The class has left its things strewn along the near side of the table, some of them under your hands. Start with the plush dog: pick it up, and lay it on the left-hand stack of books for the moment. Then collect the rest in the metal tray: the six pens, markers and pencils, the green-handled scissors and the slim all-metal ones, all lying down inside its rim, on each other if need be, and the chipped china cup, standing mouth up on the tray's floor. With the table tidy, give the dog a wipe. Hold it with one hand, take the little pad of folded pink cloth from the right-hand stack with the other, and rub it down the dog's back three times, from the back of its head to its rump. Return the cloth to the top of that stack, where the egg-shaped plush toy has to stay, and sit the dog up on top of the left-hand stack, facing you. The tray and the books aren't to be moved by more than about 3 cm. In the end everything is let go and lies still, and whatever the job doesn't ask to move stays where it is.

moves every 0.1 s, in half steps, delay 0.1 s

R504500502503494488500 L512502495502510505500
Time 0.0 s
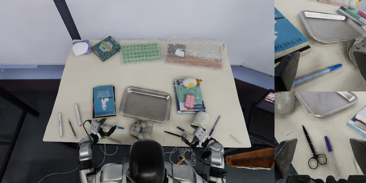C563 R564742314436549559566496575081e583716243 L463741329564526572576469443081e444728251

R507502503507488477500 L520502490506522510500
R509502504509484467500 L531504486508532515500
R509502504511482463500 L534506485509534518500
R509500504512480461500 L536506482508536520500
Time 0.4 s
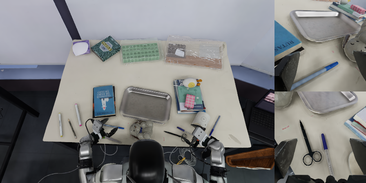C563 R566742314441558557557480580081e585715244 L469741327574528560566479428081e443727253

R508500506513478460500 L536506482508536520500
R508500506515478460500 L536506482511536519500
R508498506515478460500 L536508482509536518500
R509498504515478460500 L536508482509538518500
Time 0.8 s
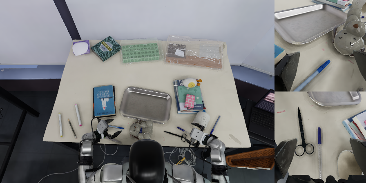C563 R568743315449567554539462584081e587712245 L476742324583533545550490414081e441726256

R509498504515478460500 L536508482508538520500
R508500502515478460500 L534508481508536520500
R508498502515478460500 L532508480509534518500
R506498501517478461500 L535510484510532516500
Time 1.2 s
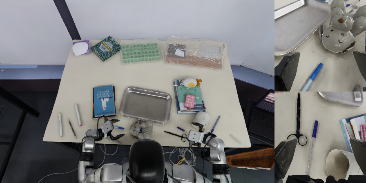C563 R570744315457573553521450584081e588710245 L481743321587540530533499406081e441725259

R505496503516478463500 L536512486508530515500
R507494503516476463500 L541524493505522512500
R510494503518476462500 L547534499503514508500
R514494503518476462500 L543536503500508504500
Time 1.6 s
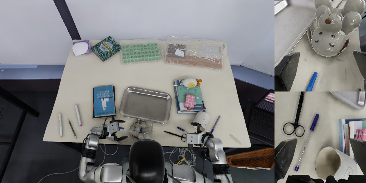C563 R572744315466576555497441581081e588708244 L489746319588544519519505402081e442726263

R516492503518476462500 L535534506
R523490507516474463500 L518522504
R527488509516474463500 L508510502
R537488511516476463500
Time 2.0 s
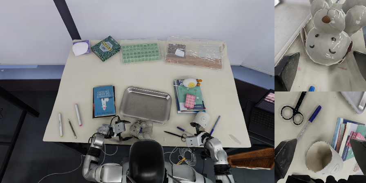C563 R576743316475578558468437571081e589705245 L493750319587546517517504402081e444728265

R541488511516478463500
R549488513513476464500
R555486515513476464500
R557486516513476464500
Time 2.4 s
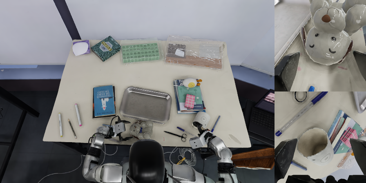C563 R584741318483578560445442559081e591703247 L493750319587546517517504402081e444728265

R558484517513476464500
R556488518511478468500
R552490516510480469500
R535508519508488479500
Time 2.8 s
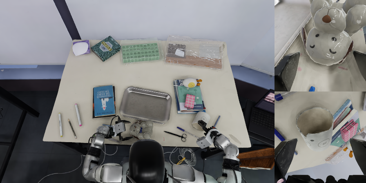C563 R592739321488576564428449548081e592701250 L493750320587546517517504402081e444728265

R521520521504494487500
R512526521503496493500
R510526516
R510516512
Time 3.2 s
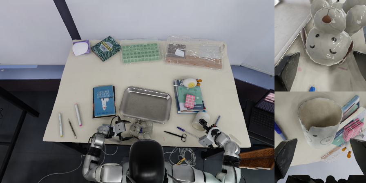C563 R595743325490576565423453543081e592702253 L493750320587546517517504402081e444728265

R506512510
R505510509
R503510512
R503510512
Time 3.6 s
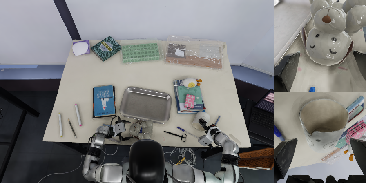C563 R595746326490576564423453543081e591704255 L493750320587546517517504402081e444728265

R503510512
R505508509
R505502507
R505498504
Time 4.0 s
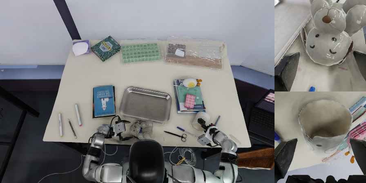C563 R595748327490576564423453543081e591704256 L493750320587546517517504402081e444728265

R504494506
R504494506
R502494505
R502494505
R502494505
R503494504
R503494504
R503494504
R502494505
R502494505
R503494504
R503494504
R503494504
R503494504 L514504503504500500500
R503494504 L527506504508500497500
R503494504 L523504502507502499500
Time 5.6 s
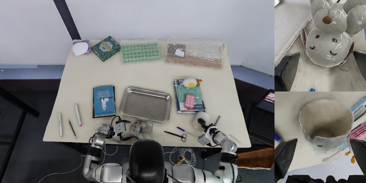C563 R595748327490576564423453544081e591705256 L496751320588544519518506402081e445729265

R503494504 L519506502
R503496504 L519508502
L519510502
L513510502
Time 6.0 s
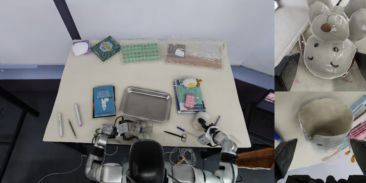C563 R595747327490576565424453544081e591704256 L499751321588544519517508402081e447730266

L510510503
L512510503
L514510503
L513510502
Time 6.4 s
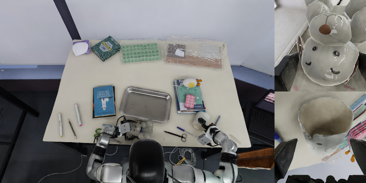C563 R595747327490575565424452544081e591704256 L502753321588544519517508402081e448731267

L506508501
L502506501
hold
hold
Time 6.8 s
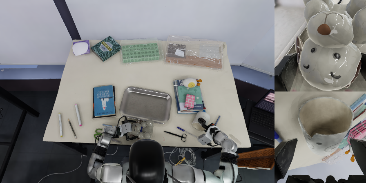C563 R595747327490575565424452543081e591704256 L502754321587545519517508402081e449731267

hold
hold
L503500499501500498460
R498498499 L500498500500500500460
R500500500 L501498498500500500460
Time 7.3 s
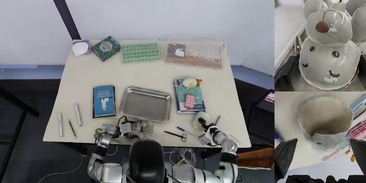C563 R595747327490575565423453543081e591704256 L502754321588544519517508402065e449731267

L500500500500500500460
L500500500500500500460
L500500500500500500460
L498470499
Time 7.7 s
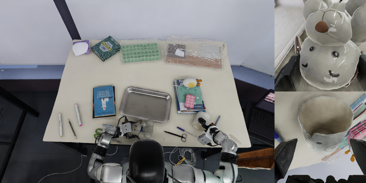C563 R595747327490575565423453543081e591704256 L502754321588545519517508402065e448731267

L497440501
L500444500
L480456513500482496490
L459464525501468494490
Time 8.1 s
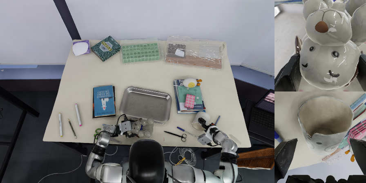C563 R595747327490575565423453543081e591704256 L501746322587545521519508402065e446730267

L443468535501456494490
L440474537501454494490
L437482538501454494490
L437482538503454495490
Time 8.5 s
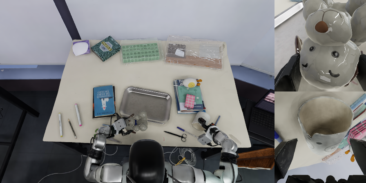C563 R595747327490575565423453543081e591704256 L489742329578542546548507413065e446730262

L438484536503454495490
L439486535503452495490
L439486535503452495490
L437488534502454496490
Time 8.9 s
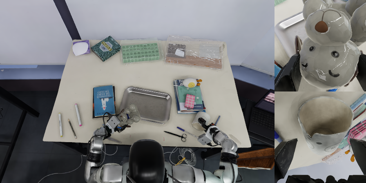C563 R595747327490575565423453543081e591704256 L480741335565540565569507428064e447731260

L437488534502454496490
L438490532500454496490
L439490530502454496490
L439490530501454498490
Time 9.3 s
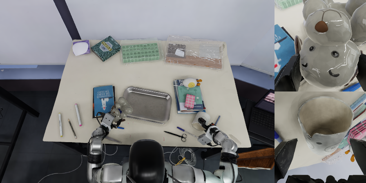C563 R595747327490575565423453543081e591704256 L468739342542538583588505453064e450733260

L439492528501454498490
L439492528501452498490
L442494527500452500490
L442494527499454502490
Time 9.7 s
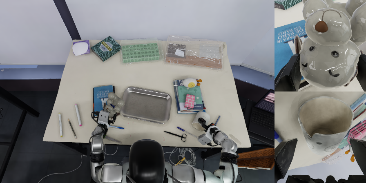C563 R595747327490575565423453543081e591704256 L459738347521536591597503477064e454735264

L448494526496454503490
L451496523495454502490
L457502519490454502490
L463502517489454504490
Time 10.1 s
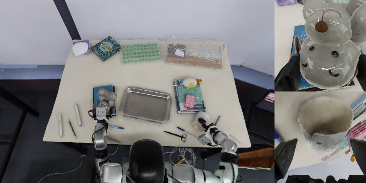C563 R595747327490575565423453543081e591705256 L450736353492538592600502508064e461736272

R496508509498504499500 L472504516487458505490
R492518516498506499500 L480504513485462504490
R492522521 L488518507487472505490
R497522516 L494530504491482505490
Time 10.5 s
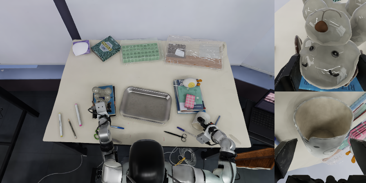C563 R593749330491575565425452545081e591706258 L446738355472545585595504529064e466736278

R503520512 L496528505495488506490
R503514508 L501512507498494504490
R503512508 L502508505
R503510508 L504506506
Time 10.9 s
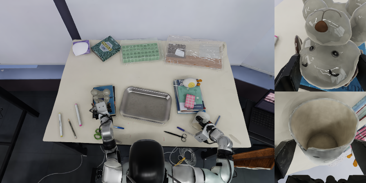C563 R593751332491576565425453546081e590708260 L445742355468547582594506534064e469736279

R501510507 L506508505
R501508507 L506510505
R500508509 L506510505
R501506507 L506506505
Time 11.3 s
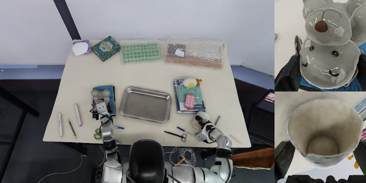C563 R593753333491576565425453546081e590708261 L445744355467547582594505535064e469736278

R503504504 L509504504
L510502503
L508500502
R500498504 L508500502
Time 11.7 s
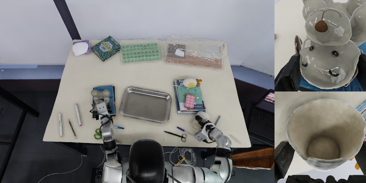C563 R593754333492576564425453546081e590709262 L445745355467546582594505535064e469737277

R500498504 L510500503
L508500502
L508500502
L508500502
L508500502
L508500502
L508500502
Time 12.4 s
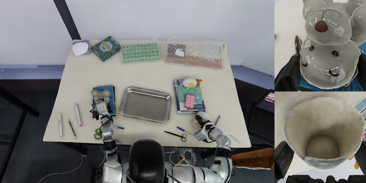C563 R593753333492576565425453546081e590709262 L445745355467546582594506534064e469737277

L506500501
hold
hold
hold
R500500500500500500460 L502498501500500500517
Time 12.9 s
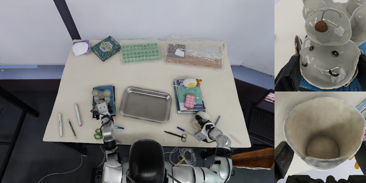C563 R593753333492576565425453546078e590709262 L446745355467546583594506534066e469737277

R500498500500500500460 L500498500500500500517
R500500500502500501460 L500498500500500500513
R500500500500500500460
R500500500500500500460 L503472493513500506500
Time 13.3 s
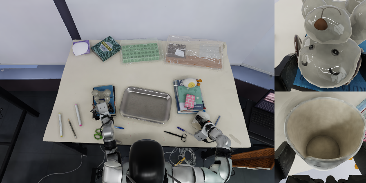C563 R593753333492576565425453546076e590709262 L446745355467547582594506534080e469737276

L510446485524502510500
R500472500 L513430477528510516500
R500444500 L516426477526516519500
R488418505503504508490 L512452479510524520500
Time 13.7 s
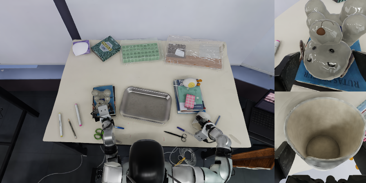C563 R594749332494578563424456548076e590707262 L448735351470532590595512528080e466738272

R477404515506506516490 L511476486497526521500
R477424515504506515490 L505494489490520515500
R466440519502512523490 L506504487486522515500
R455448525499518533490 L505506485483526516500
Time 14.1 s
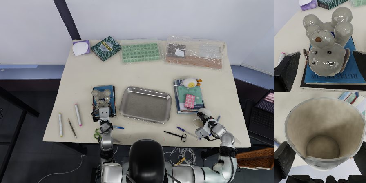C563 R591740334492578562430451552076e591703263 L450733349478533592596523515080e460737269

R445448531498524541490 L506508483481530522500
R441454529495524542490 L508508484480532519500
R442464527493524541490 L507508481479532521500
R440468527493524541490 L507508481479530521500
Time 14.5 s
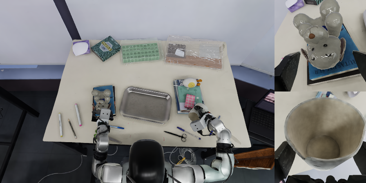C563 R582732339484577562451439562076e590705267 L451735346491543590593537492080e451732267

R438476528493524541490 L507508481477528520500
R438480528492524540490 L507508481478528518500
R438486528490524539490 L507508481476528517500
R436490527490524539490 L506506483477528520500
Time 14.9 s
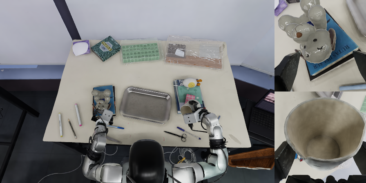C563 R570730344475575561476434572076e587708273 L455737343502555583583545468080e442725267

R434498526489524537490 L508506484477526520500
R433500528489524537490 L508506484477526520500
R435504528489524537490 L508506484475526519500
R438508528488526534490 L508506484475526519500
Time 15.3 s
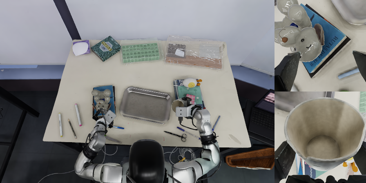C563 R556731348465574558507440580076e581713281 L458739339510570571566549443080e436716269

R438510528489526532490 L507508486476524517500
R439508530491526533490 L507508486476526517500
R438508532491524533490 L506506487476526517500
R439508535491524533490 L504504487476528517500
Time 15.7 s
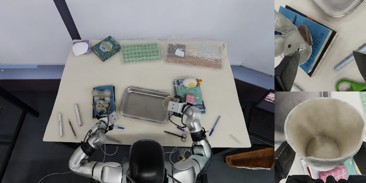C563 R543734353457570557531452582076e573717287 L462741335513581557548545425080e434707273

R440508536490526531490 L504506487477528515500
R439508535491526531490 L503504486477530515500
R439506535491526531490 L501502489480530515500
R436506536492524534490 L495500491480530515500
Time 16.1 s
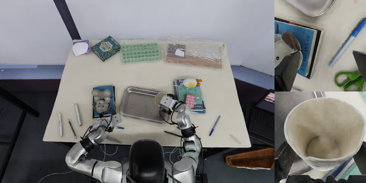C563 R532737357452567557550467580076e564720291 L464743332516589542529536412080e433702275

R437500538494524535490 L495500491480532513500
R434498539494524535490 L495498493481532511500
R434494539495524533490 L494496495482532509500
R435492537496522531490 L493494497484532510500
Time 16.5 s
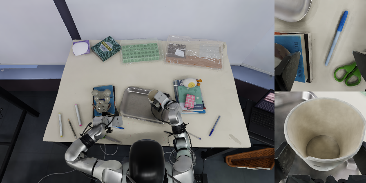C563 R520740364449559562570487570076e552722294 L465745327517596522504522402080e433698278

R441504534498518528490 L493496497485530508500
R448514530501514525490 L494498499488526507500
R463506522506508516490 L494496504494516504500
R475500515510502507490 L493506510498508504500
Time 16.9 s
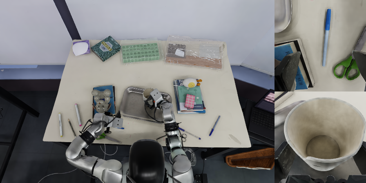C563 R514745367448556565578500562076e545722295 L466747324516598509487511402080e434698280

R481498511510498503490 L496516513
R479502507510494503490 L496520513504502502500
R478502505508494502490 L493516514
R478492505511494501490 L492506516
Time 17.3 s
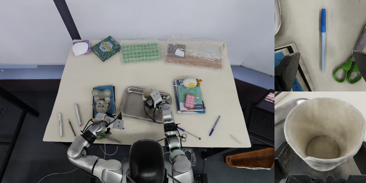C563 R514749368449556565579500561076e544723294 L466751324515599507483509402080e435700281

R477488507511494501490 L494502517507496499500e501492503
R479490506509494500490 L494502517505496498500e501492503
R480496504506494501490 L496506513
R481500502504494500490 L496508513504496497500
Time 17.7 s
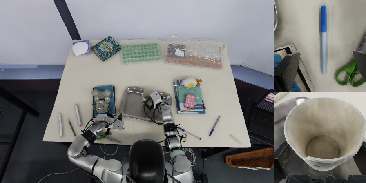C563 R513750369448553567578499562076e544723294 L466754324514599507483510402080e435700281

R482506500504494500490 L497506514505496498500
R483506498 L495500515507496499500
R486506497 L495494515507496499500
R487504496 L494490517507494499500
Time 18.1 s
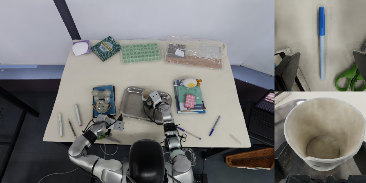C563 R513750369447551568578498563076e544723294 L466756324515599507483509402080e435701281

R487504494 L494488517507496499500
R487504494 L494488517505496498500
R487504494 L494488517505496498500
R487504494 L494488517507494499500
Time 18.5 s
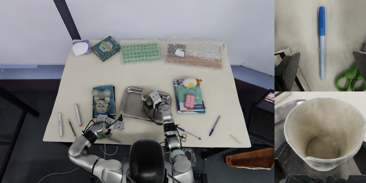C563 R513750370447551568578498563076e544723294 L466756324515599507483509402080e435701281

R487504494 L495488515507496499500
R487504494 L495488515507496499500
R489504495 L495488515507496499500
R489502495 L494488517507496499500
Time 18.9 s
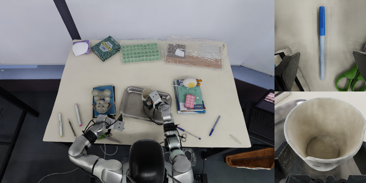C563 R512750370447551568578497563076e544723294 L466756324515599507483510402080e435701281

R493502497 L492486516507494499500
R495502497 L492488516505494498500
R495502497 L492488516505494498500
R493502497 L494488517505496498500
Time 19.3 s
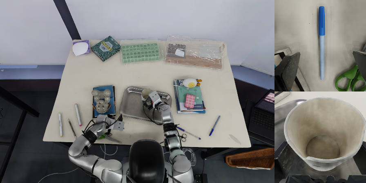C563 R512750370448551568578497563076e544723294 L466756324515599507483510402080e435701281

R495502497 L495486515505496498500
R495502497 L497486516507496499500
R495502497 L497486516507496499500
R495502497 L496486518507494499500
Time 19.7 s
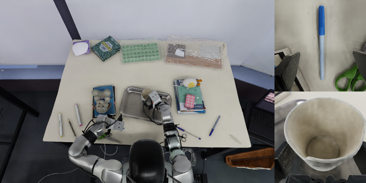C563 R512750370448551568578497563076e544723294 L466756324515599507483509402080e435701281

R495504497 L494486517507494499500
R495504497 L494486517507496499500
R495504496 L496486518507496499500
R495504496 L494486517507496499500
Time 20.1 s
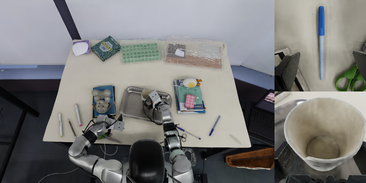C563 R512750370448551568578497563076e544723294 L466756324515599507483509402080e435701281

R495504496 L494486517507496499500
R495504496 L494486517507496499500
R495504496 L494486517507496499500
R495504496 L494486517507496499500
R495502496 L495488515505496498500
R497502496 L497492512
L499496506
